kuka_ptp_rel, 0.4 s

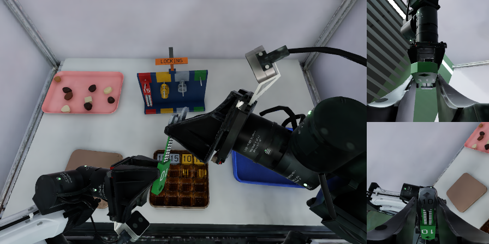R joints 49 59 73 -17 -9 43, 186 -15 449, 53 85 -3, 60 -40 -69, 22. L joints -45 67 23 79 53 104, 129 20 378, -22 -91 35, 61 -41 -68, 26. Camera 27 -23 737, 49 1 -87, 1 -100 0

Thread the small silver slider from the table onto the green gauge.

R: PTP_REL {A1 1.06, A2 -0.50, A3 -0.83, A4 0.47, A5 1.44, A6 -0.20}
R: GRIP(18.1)
L: PTP_REL {A1 0.00, A2 0.00, A3 0.00, A4 0.00, A5 -0.11, A6 0.04}
L: GRIP(0.0)
